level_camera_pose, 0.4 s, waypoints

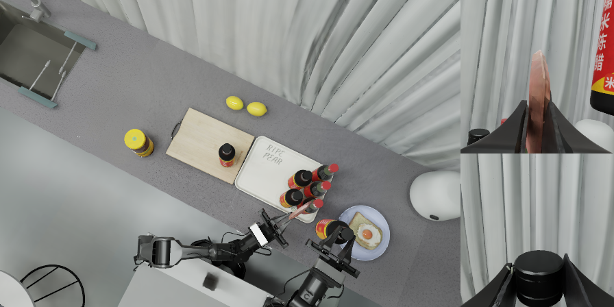R 296 870 -25, 54 -11 83, 84 -1 -55, 31. L 199 1104 26, 76 -35 55, 56 -7 -83, 10. Camera 1418, 0 98 21, 100 0 0
R574718244554489583584499445031 L550776257576465555556493417010

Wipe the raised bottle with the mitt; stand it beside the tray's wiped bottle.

R574716243554487583584498445000 L550770253576460551555498416000
